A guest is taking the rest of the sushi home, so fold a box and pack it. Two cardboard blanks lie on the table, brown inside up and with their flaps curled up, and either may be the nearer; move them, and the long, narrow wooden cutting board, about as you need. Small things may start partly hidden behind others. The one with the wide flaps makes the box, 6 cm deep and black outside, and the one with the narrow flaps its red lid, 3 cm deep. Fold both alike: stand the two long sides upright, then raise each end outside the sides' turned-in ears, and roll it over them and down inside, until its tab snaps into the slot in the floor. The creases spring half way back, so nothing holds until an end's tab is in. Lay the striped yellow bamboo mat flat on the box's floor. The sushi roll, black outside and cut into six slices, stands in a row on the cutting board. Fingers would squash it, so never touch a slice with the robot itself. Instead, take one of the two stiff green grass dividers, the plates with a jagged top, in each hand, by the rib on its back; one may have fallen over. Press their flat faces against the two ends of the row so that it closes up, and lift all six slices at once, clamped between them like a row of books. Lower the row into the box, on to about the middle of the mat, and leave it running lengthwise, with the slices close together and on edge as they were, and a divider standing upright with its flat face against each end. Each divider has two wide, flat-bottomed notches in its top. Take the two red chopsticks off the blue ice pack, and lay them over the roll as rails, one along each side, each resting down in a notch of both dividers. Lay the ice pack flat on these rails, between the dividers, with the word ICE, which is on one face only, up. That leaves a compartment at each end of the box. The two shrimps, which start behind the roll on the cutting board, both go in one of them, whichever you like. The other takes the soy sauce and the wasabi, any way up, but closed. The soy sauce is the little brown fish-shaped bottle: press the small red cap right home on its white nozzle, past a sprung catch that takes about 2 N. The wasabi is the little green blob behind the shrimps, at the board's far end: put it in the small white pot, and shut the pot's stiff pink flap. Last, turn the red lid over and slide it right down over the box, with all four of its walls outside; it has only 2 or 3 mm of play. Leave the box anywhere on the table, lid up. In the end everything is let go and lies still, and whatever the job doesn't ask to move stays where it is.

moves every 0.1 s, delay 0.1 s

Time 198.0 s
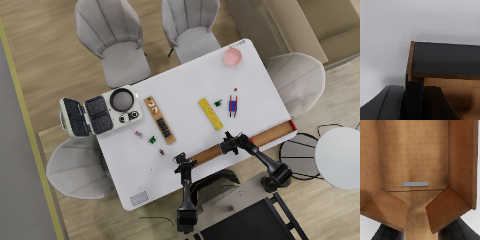C581 R571862265480598493457498590023 L503864231501600501590499544008

R495502495
R496502496
R496502496
R501488498
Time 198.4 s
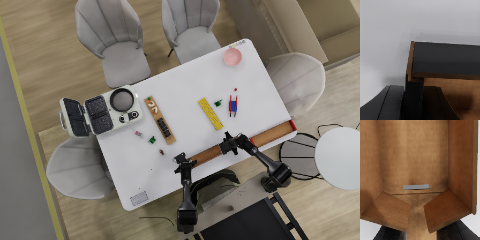C581 R570862265480598493458498590021 L503864231501600501590499544008

R506474500
R511466502499501499500
R515463505500504499500
R520474507500511497500
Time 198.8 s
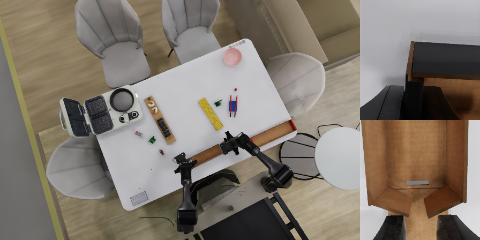C581 R571855265480598492457498590021 L503864231501600501590499544008

R523485509499518496500
R524492510499522495494
R524495510499524495494
R524496509500524494494
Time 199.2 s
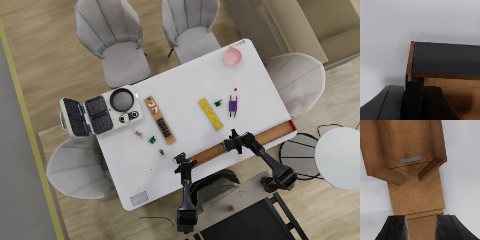C581 R575850268481598495470499595018 L503864231501600501590499544008

R525498508499525494500
R525500508499525494500
R525501508498525495500
R524502507498525495500
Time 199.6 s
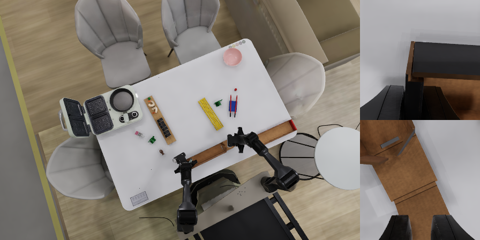C581 R582848272484599501500499600013 L503864231501600501590499544008

R523503507497524495500
R522504506497524496495
R522505506496525496495
R521507506496525497500
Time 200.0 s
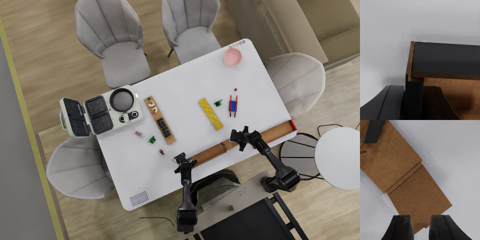C581 R587848274487599502527501596009 L503864231501600501590499544008

R520508506496525497500
R520509505495524497500
R520510505495524497500
R520511505495524497500
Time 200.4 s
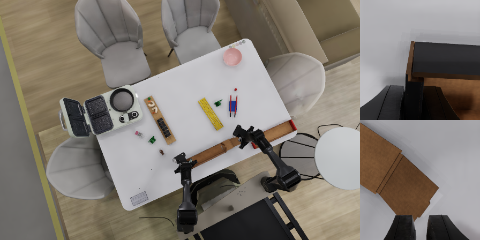C581 R592849276488599502549504587007 L503864231501600501590499544008

R519512505494525497500
R518512505494525497500
R518512505494525497500
R517512504494524498493
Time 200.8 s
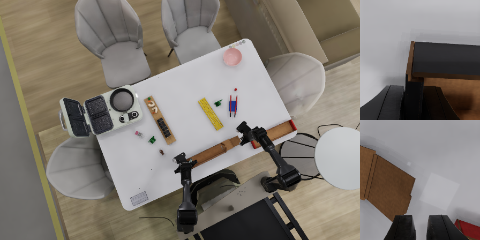C581 R597850278490599501572507569007 L503864231501600501590499544008

R517513503494523498493
R514518502494519499500
R512523501495515499500
R508528500496509500500
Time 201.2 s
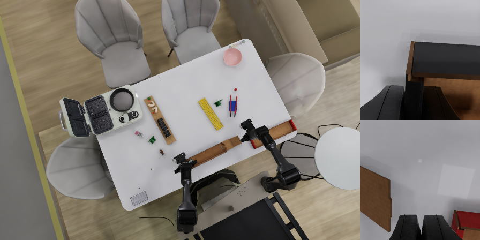C581 R601853279490600499585509551000 L503864231501600501590499544008

R505529501497505500500
R504527501498502501500
R504519500
R504516500
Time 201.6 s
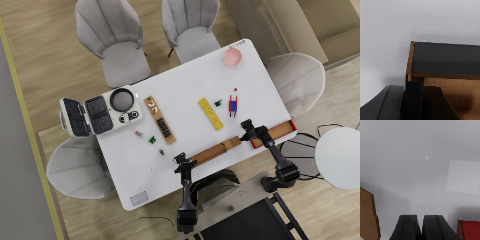C581 R601861279489599496589512544000 L503864231501600501590499544008

R504515500
R504515500
R504515499498500500500
R504515499
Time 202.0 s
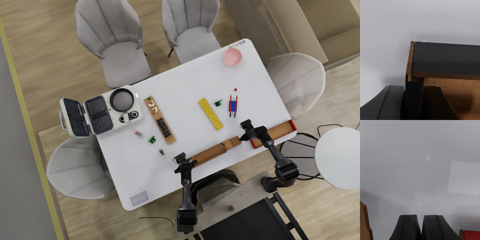C581 R601864280488599496589513544000 L503864231501600501590499544008

R504515498
R505513498
R505510499
R505508499
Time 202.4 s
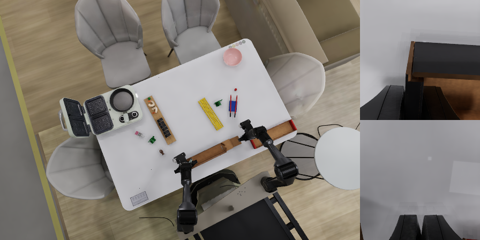C581 R601867279487599495589514544000 L503864231501600501590499544008

R504506499
R505506498
R505505498
R504505498
R505505498
R505505498
R504505498
R505505498
R504505498
R504505498
R504505498
R505505498
R505505498
R504505499
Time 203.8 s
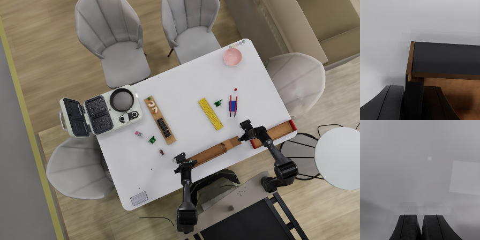C581 R601867279487599495589514544000 L503864231501600501590499544008

R504504499
R503504499
R503504499
R503504499
R503503499
R503503499
R503503499
R503503499
R503503499
R503502499
R503502500
R503502500
R502502500
R502501500
R502501500
R502501500
R502501500
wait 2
R495499496498499503500
R488496493497499505500
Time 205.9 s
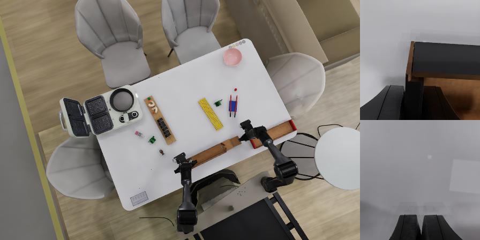C581 R602868279487599494589514544000 L503864231501600501590499544008

R483492491496500509514
R480489489494500511507
R480485488493499513509
R481482488492499515505
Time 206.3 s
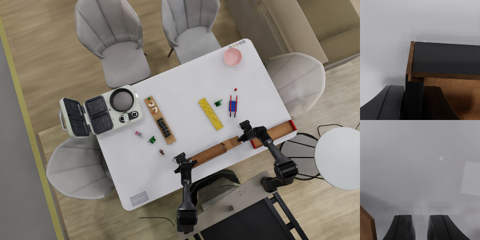C581 R598868278481598492588521544008 L503864231501600501590499544008

R481483490492500516516
R480484490492500517513
R480486490492499517520
R480489489491499517515
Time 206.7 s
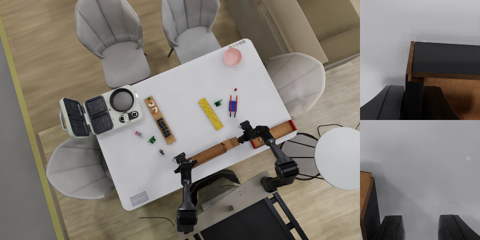C581 R593864275465592484583538541026 L503864231501600501590499544008

R479490488491499516515
R478490487491499514508
R476488485492499511506
R475487483493499509500
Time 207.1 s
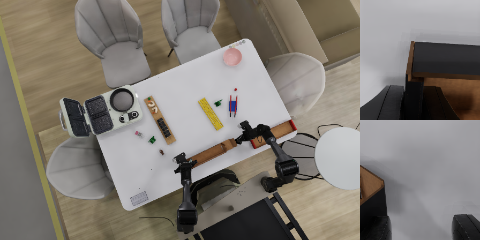C581 R589863274454587480577550539043 L503864231501600501590499544008

R474486482493499508500
R472485480493499508500
R473486479494499508500
R474487480494500507500
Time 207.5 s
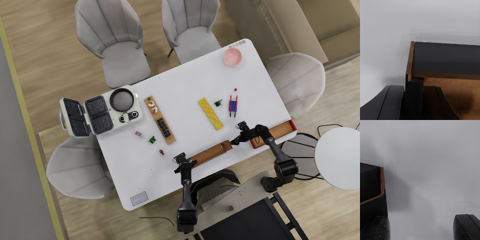C581 R584862272450584478574555538045 L503864231501600501590499544008

R475488481495500505500
R475490483495500504500
R475490484496500504500
R476491485496501504500
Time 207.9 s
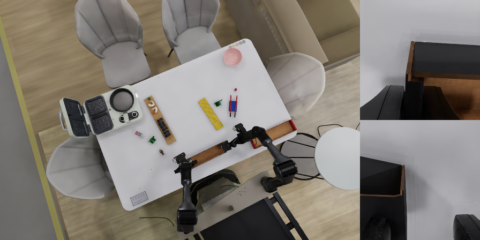C581 R578860268448582476573557538045 L503864231501600501590499544008

R476490485497501503500
R476491485497501501500
R476491484
R477491485498501500500
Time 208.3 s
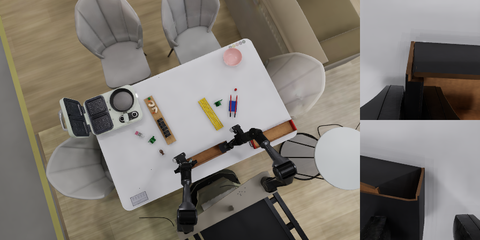C581 R573859266448582476573557537046 L503864231501600501590499544008

R478491486498500499500
R479490486
R481489488500500498500
R482489490501500498500
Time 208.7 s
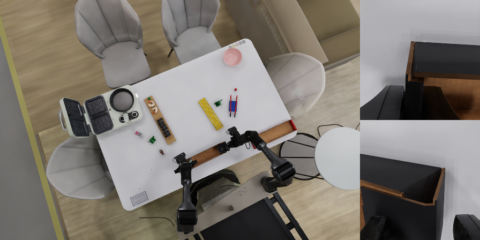C581 R568859263450583476575555537046 L503864231501600501590499544008

R485491493503500494500
R488494495505501491500
R489495496506501489500
R490496497507501489500
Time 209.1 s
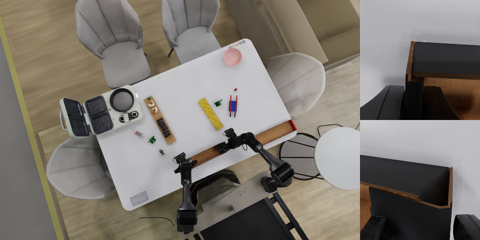C581 R566859261458588479579547539046 L503864231501600501590499544008

R492497497507501488496
R493498498507502488500
R494501499507502487493
R495503499507501487494
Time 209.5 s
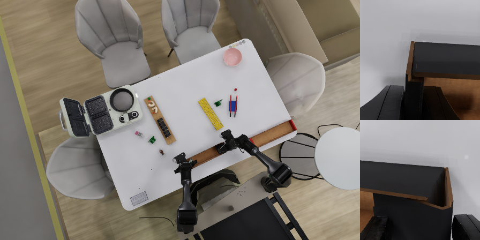C581 R565859261473596488586529543043 L503864231501600501590499544008

R496505499506501487492
R497507499506501488494
R498505499505501490500
R499504500505501490495
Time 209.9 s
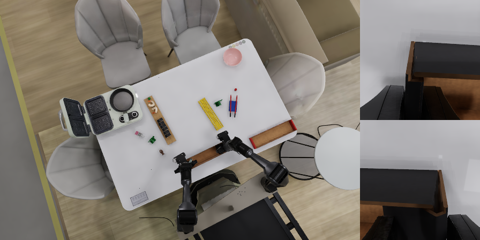C581 R565861261486599494589515544035 L503864231501600501590499544008

R500504501506500489495
R500503501505500490500
R500500500504500494500
R500497500502500497500
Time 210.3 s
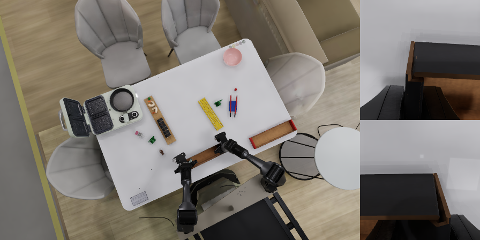C581 R565864261497600499590503544030 L503864231501600501590499544008

R499496500
R499495500
R499495500
R499495500
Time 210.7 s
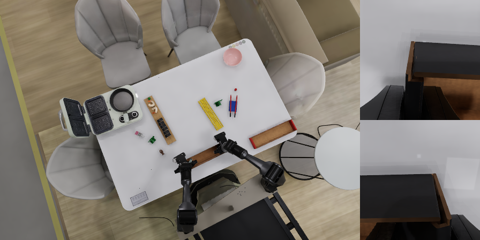C581 R565865261499600499590501544030 L503864231501600501590499544008

R499495500
R499495500
R499496500
R499497500
R500497500
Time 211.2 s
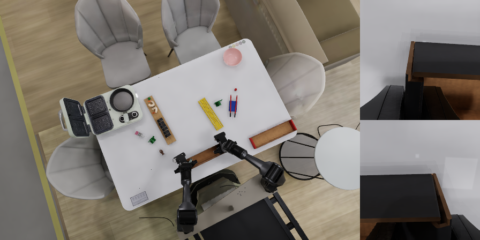C581 R565864261500600500590500544030 L503864231501600501590499544008

R499497500
R499498500
R499498500
R499498500
R499498500
R499498500
R499498500
R500498500
hold
R501499501501500501493
R502499502501500501493
R504499502500500501490
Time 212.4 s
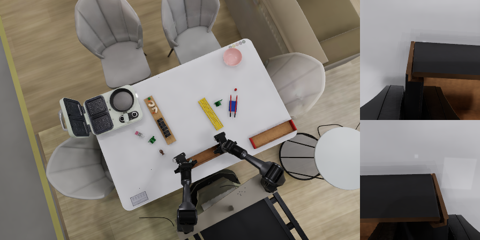C581 R565864261500600500590500544026 L503864231501600501590499544008

R504500502500500501493
R505500503500500501490
R505500503500500501492
R505501503500500501491
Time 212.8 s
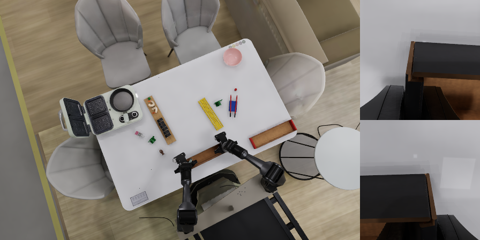C581 R566864262501600500590499544015 L503864231501600501590499544008

R505501503500500501494
R504501502501500502489
R503501501501500502491
R502501501500499501492
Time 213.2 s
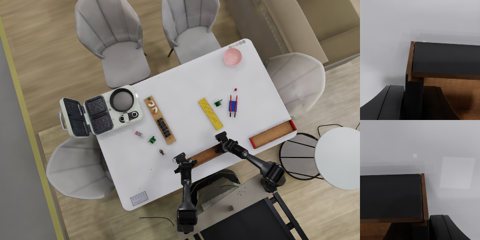C581 R567864262501600500590499543008 L503864231501600501590499543008

R502501501500499501492
R502501501
R501501502
R501501502
R501501502
R501501502
R501501502
R501501502
R501501502
R502501501
hold
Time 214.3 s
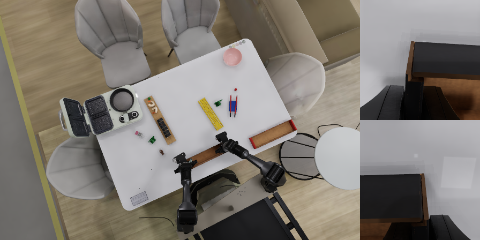C581 R567864262500600500590500543008 L503864231501600501590499543008

hold
hold
hold
hold
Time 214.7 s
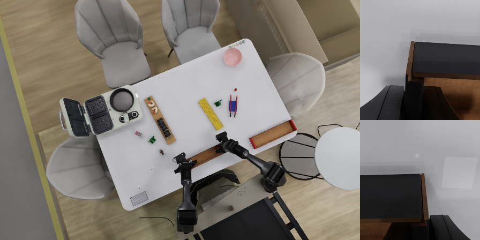C581 R567864262500600499590500543008 L503864231501600501590499543008

R504500498 L502500498500501501492
R506500495 L504500496
R508500493500500500492 L506500495
R508500492 L506500493499501500492
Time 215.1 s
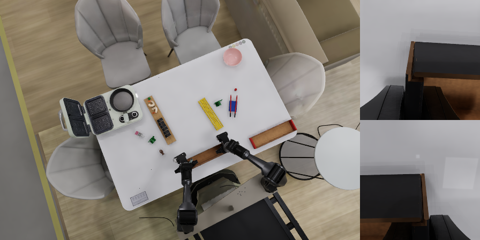C581 R568865261499600500590501543008 L504864231500600501591499542008

R508500491500500499492 L506500492
R507500490 L506501491499501500492
R508500490500500499492 L506501490499501500492
R508500490 L506501490
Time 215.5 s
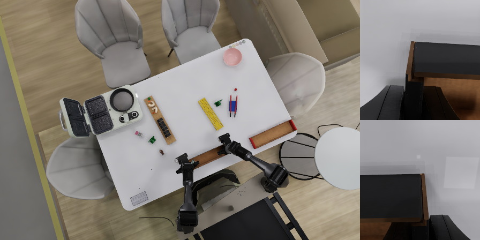C581 R571865259499600500591501541008 L506864230501600502591499541008

R505500492 L503501491
R503500494 L501501493
R501500496 L499501494
R500501497 L499501495
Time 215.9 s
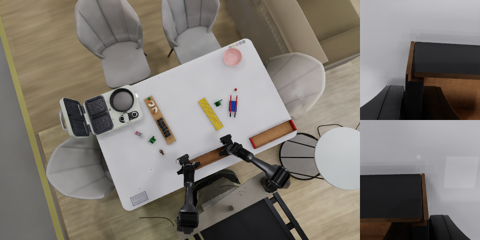C581 R573864257499600500591501540008 L508864229501600502592498540008

R500501497500500499516 L499501495498500501516
R500501497500500499516 L498501495498500501516
R500501497500500499512 L498500495498500501512
R499501497 L499497498
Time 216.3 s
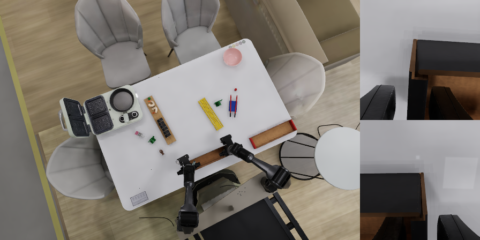C581 R573864257499600501591501542022 L508865228501600501591499540022

R499502497 L499496500
R499502498 L499496500
R499502498 L499496500
R499489498500502501500 L499483500501501500500
R499477499501502502500 L499471501502501500500
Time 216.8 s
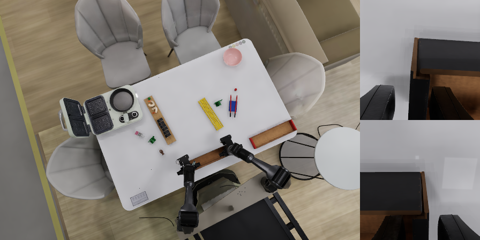C581 R573864257499600501591501542022 L508865228501600500591499541023

R499467498502502503500 L499460500503500500500
R498463499502502503500 L499452502504500500500
R497462499502501504500 L499451502504500500500
R498462499502501504500 L498452501504500501500
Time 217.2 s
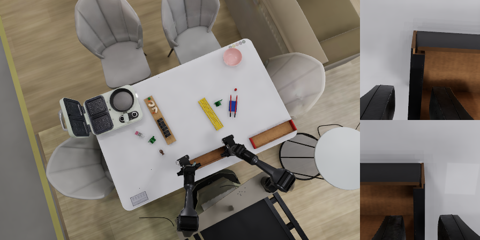C581 R573854257495600504591503542022 L508856228501600502592498540023

R495473513503499503526 L490463513505499502519
R491485528505498502526 L482474525507498503519
R489493539506496502515 L476481535508497504510
R492500531504498500500 L481488525505498503500
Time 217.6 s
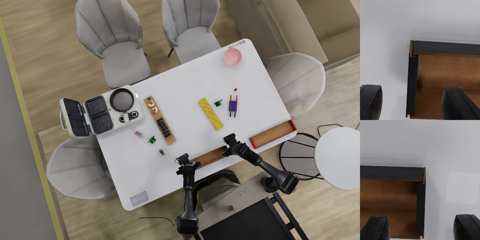C581 R572845261491599509589504545047 L506847233500600507591497541041

R492501534505498501526 L481489526505498503518
R489500539506497502526 L479488531506499504518
R488498547508496502514 L476486537508499505509
R487501546508496502511 L473485539509498505519
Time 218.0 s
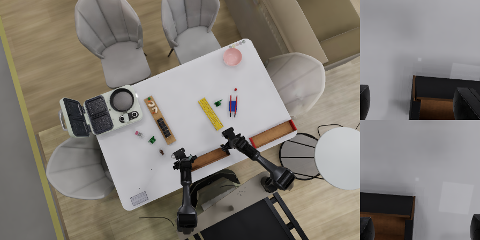C581 R570845271491599513587502550073 L500847242497599511590497544058

R488504542507498503509 L472483540509498505519
R489507539506498503505 L473482540509498505510
R489509536505499503500 L474486536508498505507
R489510534505500503500 L477488531507499504506
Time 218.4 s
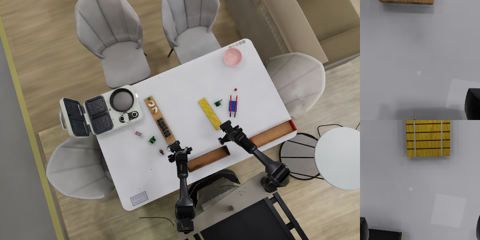C581 R568847283490598517584499554082 L493847255493598517588498547078

R490509530504500503500 L480489526506499504500
R491505523504501503500 L485487519505500503500
R493500516503501503500 L488486516505500503500
R493496511503502504500 L489485514505501503500
